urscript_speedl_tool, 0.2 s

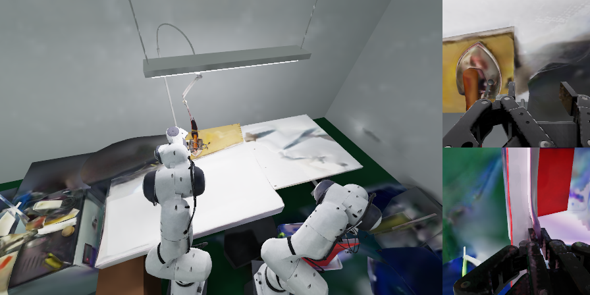R 754 1240 322, 4 97 -22, -5 22 97, 9. L -292 938 836, -12 90 42, -97 0 -26, 55. Camera 1908, 1 74 67, 100 -2 0

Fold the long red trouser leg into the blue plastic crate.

speedl(in_tool([0.010, 0.131, 0.155, -0.14, 0.00, -0.01]), a=5) # right
rq_move(255) # right
speedl(in_tool([0.000, 0.000, 0.000, 0.00, 0.00, 0.00]), a=5) # left
rq_move(95) # left
